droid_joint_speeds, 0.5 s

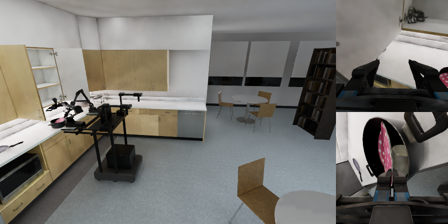R joints 11 24 33 101 27 -44, 422 -114 130, 43 54 -72, -47 -55 -69, 2. L joints -24 -65 60 64 45 -69, 245 341 430, 90 32 -29, 33 -94 0, 75. Camera -1610 2239 1136, 10 -94 -33, -99 -11 0

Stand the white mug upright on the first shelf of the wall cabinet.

[-0.09, -0.38, 0.18, -0.06, 0.11, 0.12, 1.00, -0.08, 0.22, -0.03, -0.19, -0.12, 0.12, 0.00]
